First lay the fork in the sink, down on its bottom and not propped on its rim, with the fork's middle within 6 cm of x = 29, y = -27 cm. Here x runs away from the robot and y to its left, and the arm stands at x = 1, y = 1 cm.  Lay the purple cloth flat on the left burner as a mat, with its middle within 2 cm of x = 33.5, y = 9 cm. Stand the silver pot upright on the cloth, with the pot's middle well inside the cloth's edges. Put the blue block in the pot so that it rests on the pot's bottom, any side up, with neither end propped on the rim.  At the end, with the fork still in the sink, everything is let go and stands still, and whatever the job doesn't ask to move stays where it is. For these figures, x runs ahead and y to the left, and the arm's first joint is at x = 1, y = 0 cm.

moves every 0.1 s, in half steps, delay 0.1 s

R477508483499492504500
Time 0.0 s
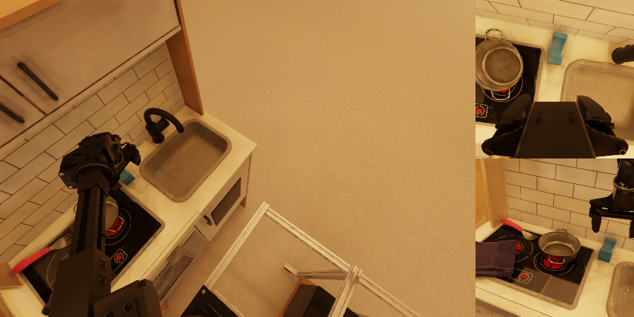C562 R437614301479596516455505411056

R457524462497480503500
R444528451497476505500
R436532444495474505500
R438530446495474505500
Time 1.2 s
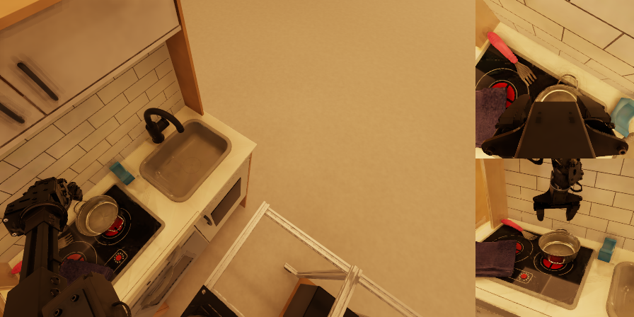C562 R406621280458590505491501400056

R444534444497474503500
R442534445497474503500
R443530447497474505500
R465524462498482501500
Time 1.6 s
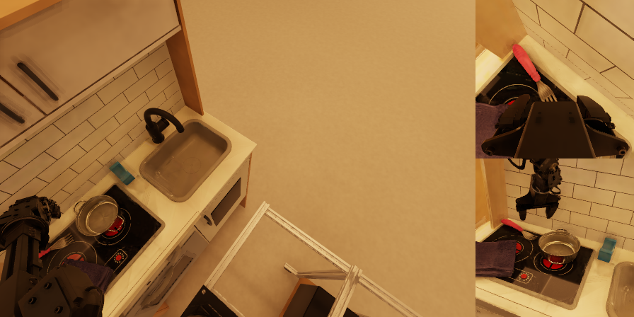C562 R395626271453588497507500400056

R471524466500484500500
R466524465499482502500
R468526465498482501500
R480522472498486499500
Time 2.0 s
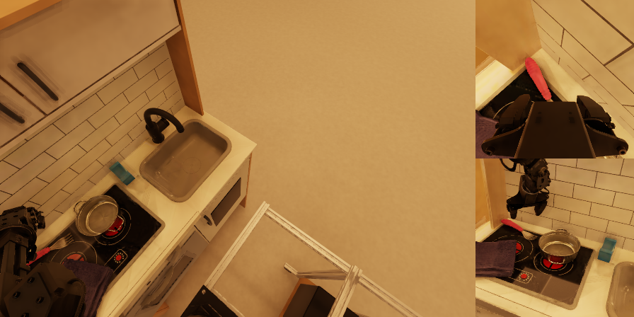C562 R388628266451587493516501401056

R484522477498490499500
R486526479499492498500
R486526479499492498500
R489524480498492499500
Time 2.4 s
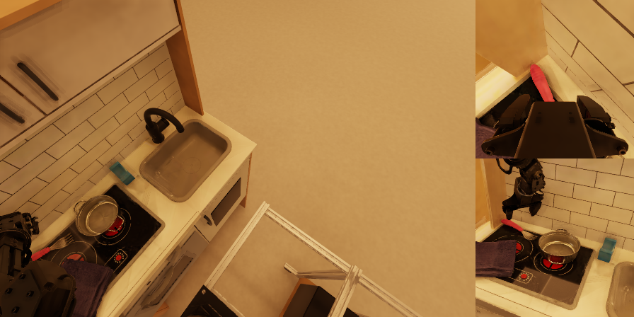C562 R385630263450586491520501402056

R489522482499492498500
R491524482499492498500
R491524480499492498500
R493520481499494496500
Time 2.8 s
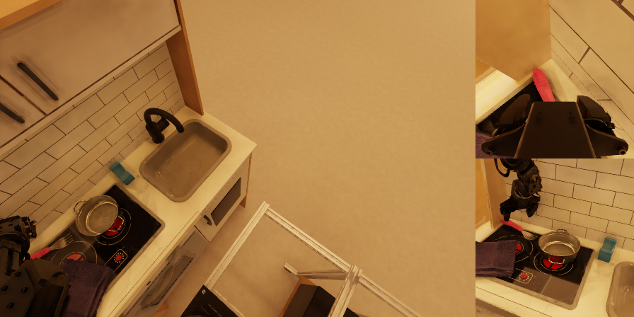C562 R383632262449585489523501403056

R496516486499494496500
R499514488499494496500
R499514488499496496500
R499512488
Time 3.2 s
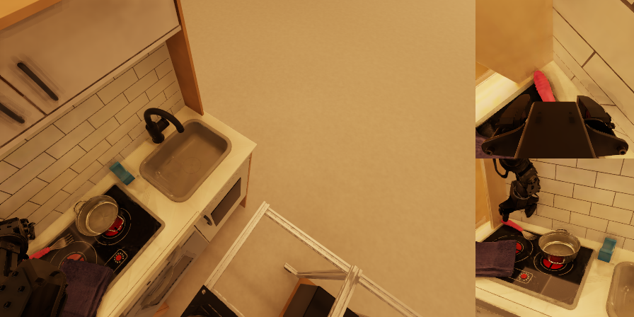C562 R382633261449585489523502403056

R501514489497496497500
R500508494
R500506494
R499502496
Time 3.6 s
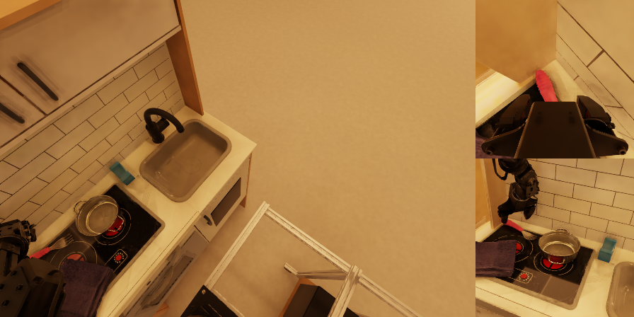C562 R382634260450586488524501403056

hold
hold
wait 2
R502504499505500486500
R504506501507502473500
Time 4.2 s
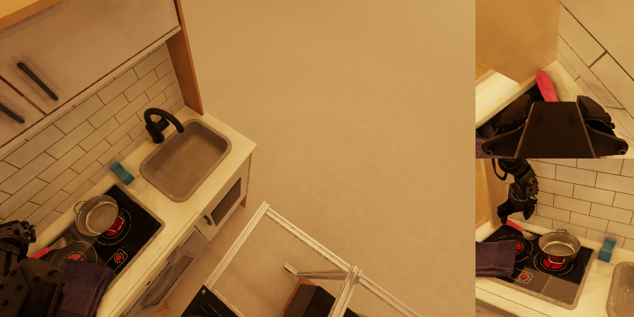C562 R382634260451587489524501403056

R504506499509500471492
R505508497508500469492
R503510497508500467492
R502510499508500469500
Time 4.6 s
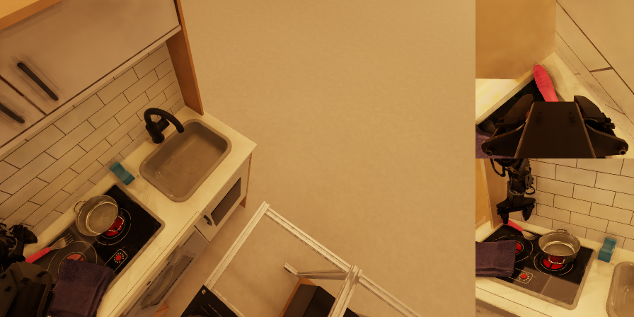C562 R383635260469595494523501403048

R502516499505500480500
R502518501504500491500
R504518501502502493500
R502516501
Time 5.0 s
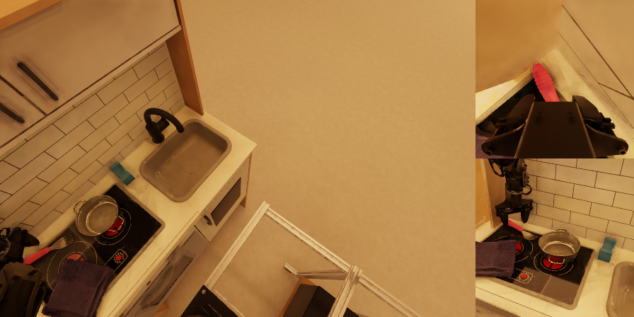C562 R382638260480598496523501403045

R502516501
R503516505503500495500
R503510503
R503504503
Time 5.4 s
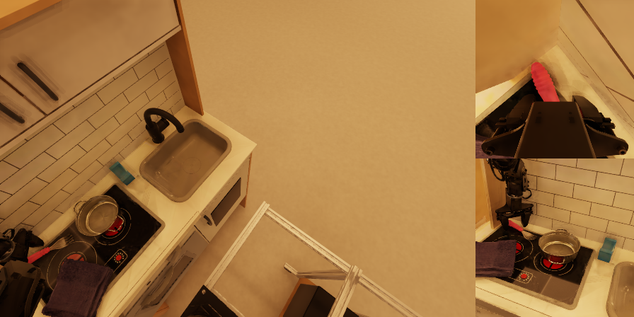C562 R383641260482598496523500403045

R502502501502500499460
R503500503502500499460
R503500503501500498470
R503500503501500498483
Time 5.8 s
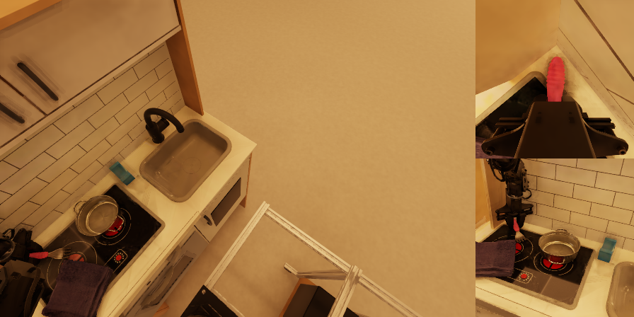C562 R383641260483598496523500403018

R502502501502500499483
R501500502502500499483
hold
hold
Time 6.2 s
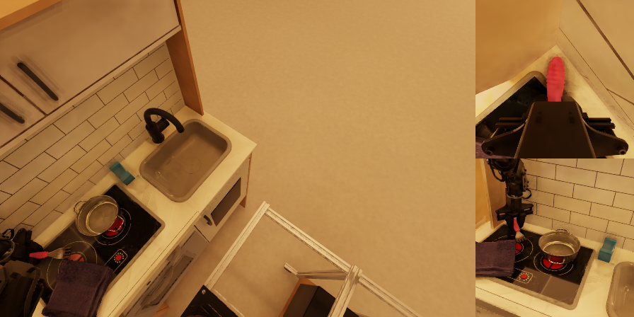C562 R383641260483598497523501403018

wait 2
R502474506
R499444511
R515434517
R526432520
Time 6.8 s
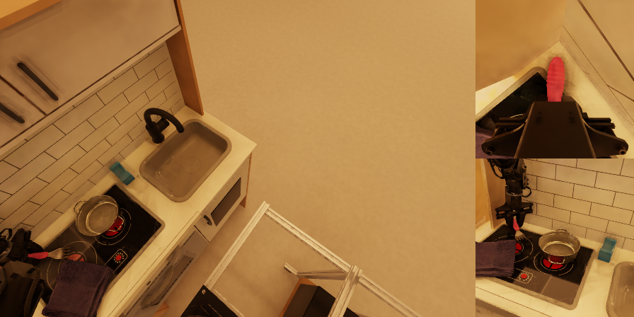C562 R384638260486599496524499403018

R547444529501514504490
R563466535500526500490
R546480527500520500490
R540488535501520502490
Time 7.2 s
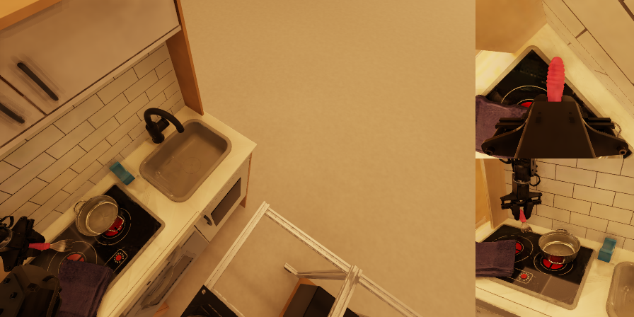C562 R392629265485599498515500401018

R548496543501524502490
R555498552501528502490
R554498556501530502490
R556498556501530502490
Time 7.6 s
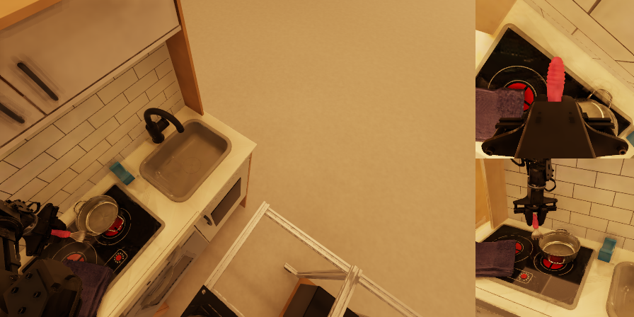C562 R402629272486599499499499400018

R555498554501530502490
R555498554501530502490
R555500554502530501490
R555500554502530501490
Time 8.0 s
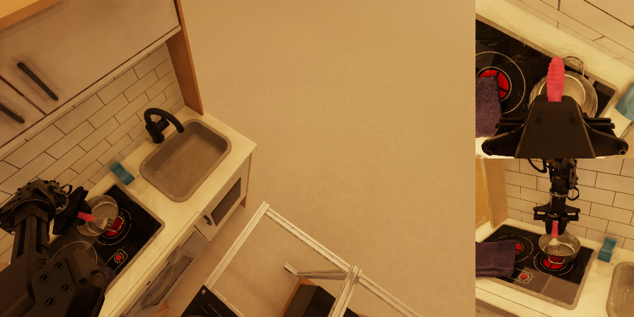C562 R412629282487599501480499402018

R557500553501530504490
R557500553501530504490
R557500553501530502490
R555500554502530501490
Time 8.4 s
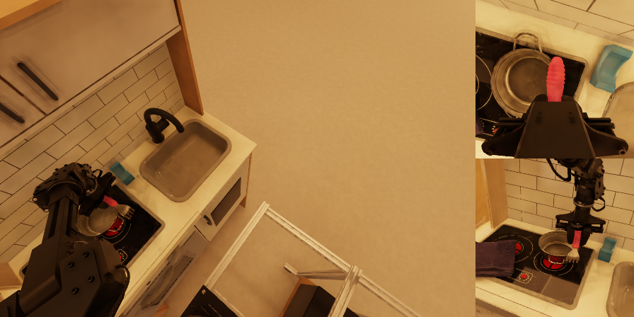C562 R423630291487599504462499407018

R555500554502530501490
R555502554501530502490
R556500558502530501490
R558502555502530501490
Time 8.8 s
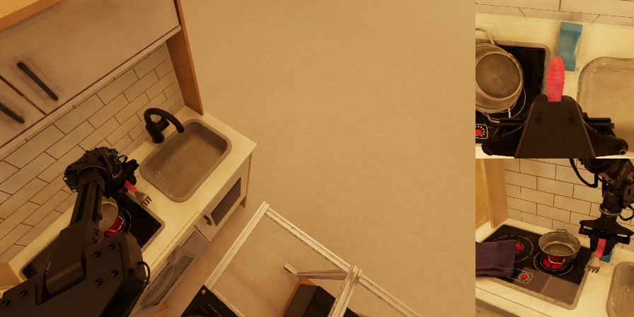C562 R433629301487599508445500417018

R557504551501528502490
R559502553500530500490
R558502555500530500490
R557510551501530502490
